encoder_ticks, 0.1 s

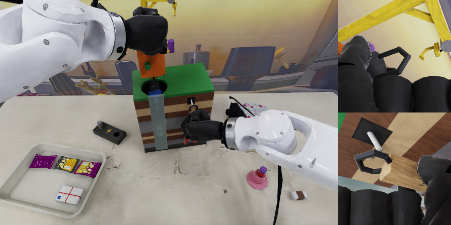R joints -52 -36 28 -106 -146 -11 -23, 495 -71 196, 90 10 -42, 12 -99 1, 14, tips -25 -131 204, -15 -145 199, -30 -119 117, -5 -123 123, 0 -119 94. L joints 5 -43 -15 -111 100 -38 -7, 562 41 444, 88 12 -46, 14 -99 0, 25, tips -4 122 219, 1 151 206, -11 112 130, -3 124 111, 16 121 105. Camera 71 -10 673, 69 2 -72, -2 -100 -4
1458,1637,2365,845,392,1920,1791,14,-25,-131,204,-15,-145,199,-30,-119,117,-5,-123,123,0,-119,94,2100,1564,1880,789,3189,1621,1969,25,-4,122,219,1,151,206,-11,112,130,-3,124,111,16,121,105

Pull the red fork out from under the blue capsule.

1471,1618,2364,877,389,1921,1777,0,-25,-131,204,-15,-145,199,-30,-119,117,-5,-123,123,0,-119,94,2100,1564,1880,789,3189,1621,1969,0,-4,122,219,1,151,207,-11,112,130,-3,124,111,16,121,105
